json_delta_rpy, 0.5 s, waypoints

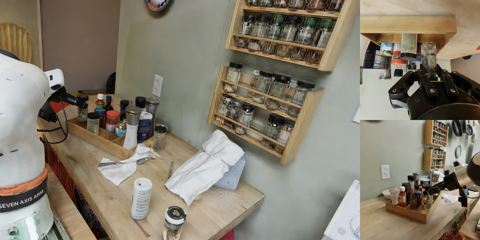R 301 399 144, 83 21 -51, -26 96 -2, 40. Camera -74 -515 520, 69 62 -37, 71 -68 18

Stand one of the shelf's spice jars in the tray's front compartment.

{"arm": {"position": {"x": -0.3, "y": 11.7, "z": 2.0}, "rotation": {"roll": 1.4, "pitch": -0.4, "yaw": 0.0}, "grip": 0.00}}
